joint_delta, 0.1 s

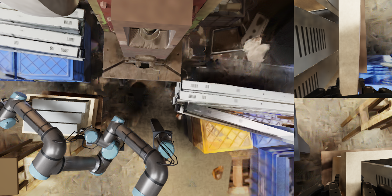R joints 148 -77 116 -143 -78 67, 128 375 222, -7 30 -95, 13 95 29, 36. L joints 145 -52 71 -101 -105 64, 336 808 221, 12 -26 -96, 13 96 -24, 33. Camera 427 1 1539, -5 -5 -100, 1 -100 5

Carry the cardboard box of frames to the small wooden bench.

R500505504492499500464 L500503504495500500467
